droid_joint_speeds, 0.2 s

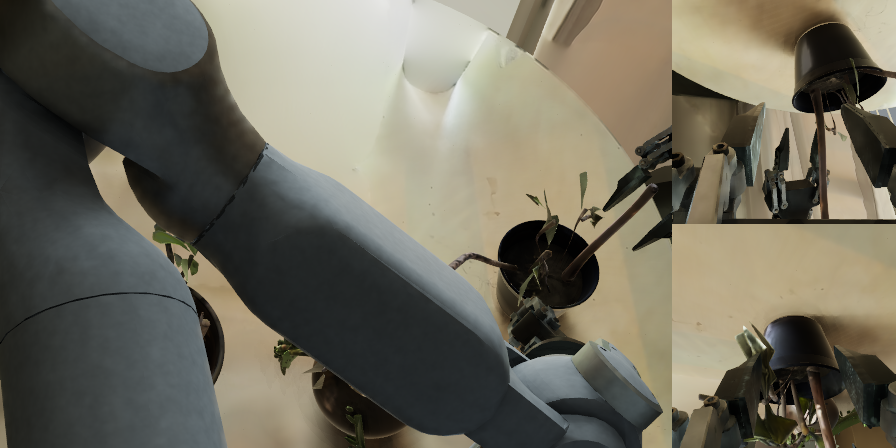R joints 28 40 -78 65 -140 -19 79, 498 -228 92, -22 54 -81, -91 -41 -3, 50. L joints 147 80 -92 -128 63 -2 70, 358 -122 122, 59 -39 -71, 68 71 18, 51. Camera -7 206 845, 55 -14 -82, -8 -99 12

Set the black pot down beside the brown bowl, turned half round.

[0.02, 0.34, -0.21, -0.31, 0.09, -0.31, 0.12, 0.43, 0.33, 0.15, 0.24, 0.21, 0.30, 0.41, 0.33, 0.43]
